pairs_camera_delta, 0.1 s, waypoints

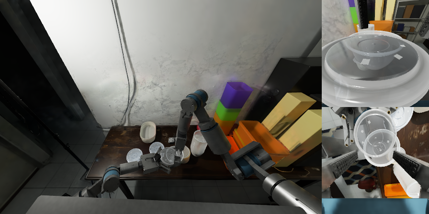R 85 275 609, -4 79 61, 19 -60 78, 91. L 95 294 653, 91 -2 42, 36 56 -75, 86. Base. Camera 813, -2 -80 -60

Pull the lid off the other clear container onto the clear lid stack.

R: position x=-3 y=+6 z=+6 grip=+3 | L: position x=-1 y=+0 z=+0 rotation rx=+0.4 ry=+0.2 rz=+0.0 grip=-11 | base forward=+0 left=+0 turn_left=+0.0
